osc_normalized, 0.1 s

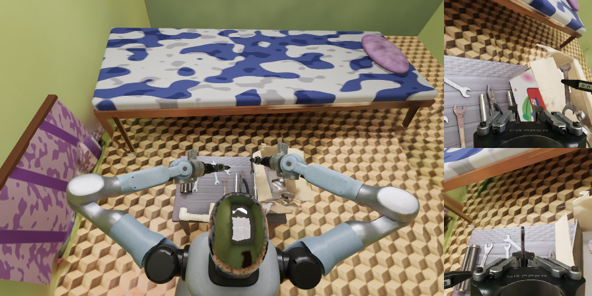R 520 -112 262, 51 46 -73, 17 -88 -44, 5. L 481 12 243, 40 -68 -61, -23 -72 65, 23. Camera -116 40 1278, 57 0 -82, 2 -100 1

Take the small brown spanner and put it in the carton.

[-0.004, -0.173, 0.013, -0.134, 0.023, -0.036, 1.00, 0.031, 0.115, -0.137, 0.134, 0.029, 0.004, 0.53]
